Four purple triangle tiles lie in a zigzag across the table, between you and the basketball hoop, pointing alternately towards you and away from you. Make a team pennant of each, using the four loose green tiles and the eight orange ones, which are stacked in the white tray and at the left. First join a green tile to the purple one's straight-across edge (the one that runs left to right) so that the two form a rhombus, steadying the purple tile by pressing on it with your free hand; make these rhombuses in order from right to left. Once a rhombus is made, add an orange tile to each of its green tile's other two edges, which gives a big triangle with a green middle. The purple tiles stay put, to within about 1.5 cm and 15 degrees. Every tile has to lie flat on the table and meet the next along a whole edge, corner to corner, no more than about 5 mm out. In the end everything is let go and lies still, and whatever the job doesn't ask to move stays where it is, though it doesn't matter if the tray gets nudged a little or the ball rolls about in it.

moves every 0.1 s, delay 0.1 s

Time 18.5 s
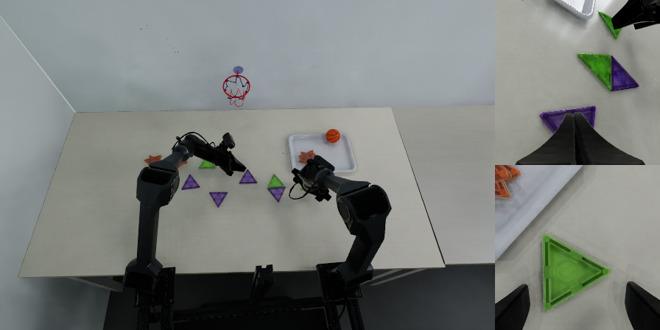C561 R564752363521595522573500431077 L501747381582557491522455413000

R508515508 L511515499
R507513507 L513518498499500499500
R504508505 L512516498
R502504503 L510514498
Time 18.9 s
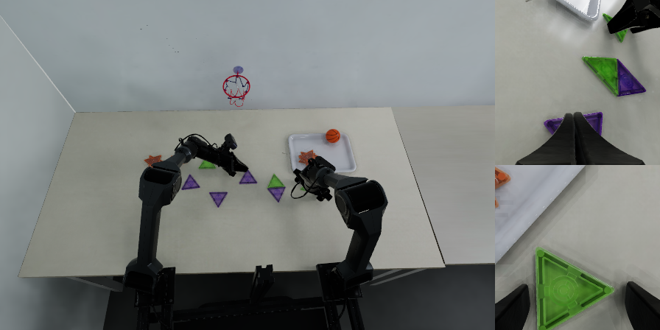C561 R567757365521595522573500431077 L503749382583556493522456413000

R501502502 L506510497
R500502502 L504507497
R500502501 L502506497
R500502501 L502506497
